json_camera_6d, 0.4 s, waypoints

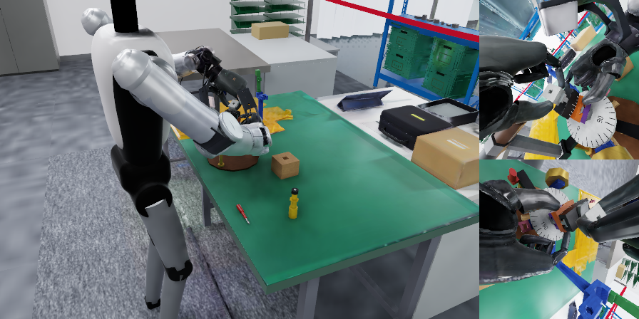R -8 -149 1439, -76 -3 65, 60 -41 69, 40, tips 74 130 70, 41 141 146, 26 99 68, 2 107 72, -20 113 68. L -27 -197 1423, 15 69 70, -81 -32 49, 29, tips 50 -125 89, 6 -131 147, -8 -97 68, -29 -99 69, -49 -97 67. Camera 768, 0 -86 -51
{"right": {"position": [-0.008, -0.149, 1.439], "rotation": [-0.248, -0.912, -0.327, 0.598, -0.410, 0.689], "gripper": 0.040, "thumb": [0.074, 0.130, 0.070], "index": [0.041, 0.141, 0.146], "middle": [0.026, 0.099, 0.068], "ring": [0.002, 0.107, 0.072], "little": [-0.020, 0.113, 0.068]}, "left": {"position": [-0.027, -0.197, 1.423], "rotation": [-0.570, 0.643, -0.511, -0.807, -0.324, 0.493], "gripper": 0.029, "thumb": [0.050, -0.125, 0.089], "index": [0.006, -0.131, 0.147], "middle": [-0.008, -0.097, 0.068], "ring": [-0.029, -0.099, 0.069], "little": [-0.049, -0.097, 0.067]}}

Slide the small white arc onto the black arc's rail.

{"right": {"position": [-0.008, -0.150, 1.439], "rotation": [-0.248, -0.912, -0.326, 0.599, -0.408, 0.689], "gripper": 0.000, "thumb": [0.075, 0.130, 0.070], "index": [0.041, 0.141, 0.146], "middle": [0.026, 0.099, 0.068], "ring": [0.002, 0.107, 0.071], "little": [-0.020, 0.113, 0.068]}, "left": {"position": [-0.026, -0.197, 1.424], "rotation": [-0.570, 0.614, -0.546, -0.812, -0.321, 0.487], "gripper": 0.000, "thumb": [0.050, -0.125, 0.089], "index": [0.006, -0.131, 0.147], "middle": [-0.008, -0.097, 0.068], "ring": [-0.029, -0.099, 0.069], "little": [-0.049, -0.097, 0.067]}}
